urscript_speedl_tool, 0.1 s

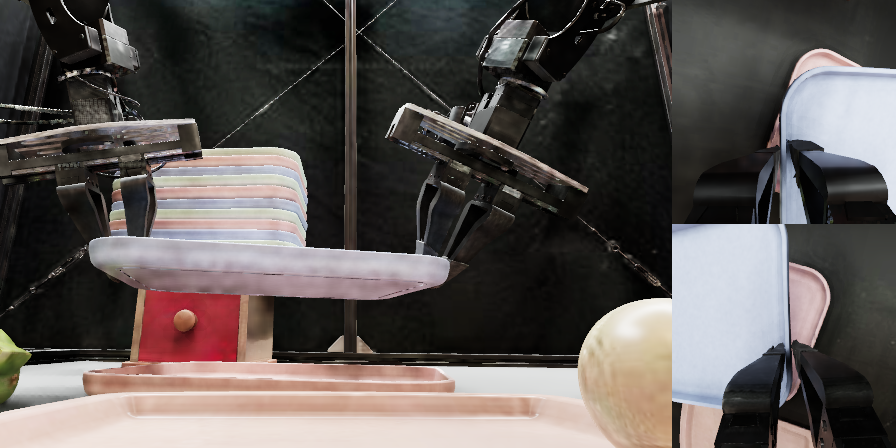R 72 -51 339, -41 84 36, 91 36 20, 5. L -167 -54 343, 23 95 23, 94 -28 21, 5. Camera 36, 0 -26 97, 100 -1 0

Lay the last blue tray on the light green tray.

speedl(in_tool([0.097, -0.125, -0.179, -0.05, 0.06, 0.09]), a=5) # right
rq_move(255) # right
speedl(in_tool([0.075, 0.034, -0.230, -0.01, -0.04, 0.11]), a=5) # left
rq_move(255) # left
